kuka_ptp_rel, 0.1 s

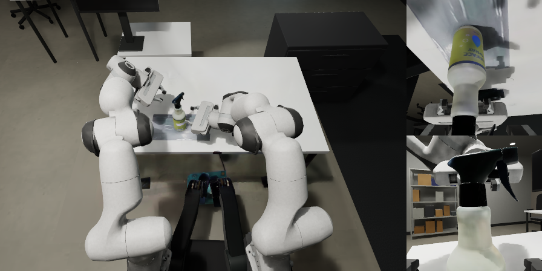R joints 12 43 2 -105 118 108 -108, 634 66 143, 32 95 -2, 95 -32 -1, 77. L joints 6 49 5 -67 -49 87 -7, 697 203 222, -22 -76 -61, 95 -30 2, 43. Camera -161 41 1122, 56 -3 -83, -5 -100 1

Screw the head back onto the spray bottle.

R: PTP_REL {A1 -0.02, A2 -0.08, A3 0.01, A4 -0.11, A5 0.00, A6 -0.02, A7 -0.05}
R: GRIP(77.6)
L: GRIP(42.3)
